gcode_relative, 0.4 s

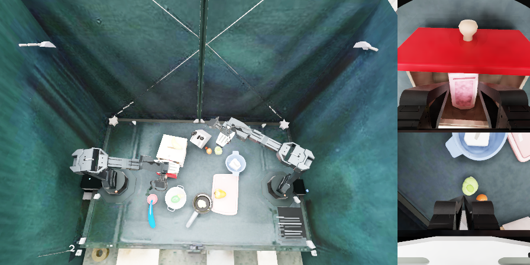R 217 -144 151, 0 -1 -100, -82 57 0, 0. L 105 168 45, 33 -10 -94, 16 99 -5, 37. Camera -239 21 1207, 43 -1 -90, 3 -100 3

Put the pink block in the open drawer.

T2 G91 G1 X0.5 Y-3.8 Z3.2 A-0.6 B-0.1 C-0.1 S51.9
